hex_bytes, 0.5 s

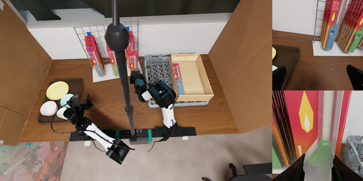R -22 806 628, -22 1 98, 98 -1 22, 36. L -372 776 393, -10 13 99, 99 -12 11, 91. Camera 976, -1 87 49, 100 1 0

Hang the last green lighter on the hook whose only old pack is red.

7F97FE80580180480BFFF800800800800800800000
